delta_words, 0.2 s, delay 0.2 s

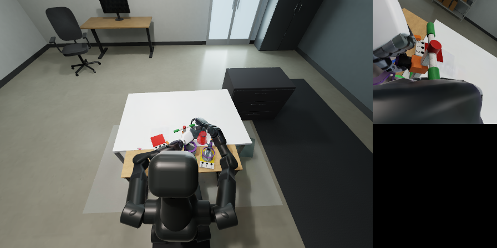R 39 923 727, -86 50 -4, -29 -43 85, 17, tips -53 95 164, -58 131 177, -50 91 113, -69 94 108, -86 95 101. L 0 984 658, -31 69 65, 91 2 42, 21, tips -5 118 151, -4 164 160, 16 107 102, 27 112 103, 43 113 105. Camera 1141, 0 78 63, 100 0 0

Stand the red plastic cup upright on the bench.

R right 0 tipaway 0 open 41t499492502i498523503 L right 1 up 3 tipaway 0 open 38t500493502i500519499
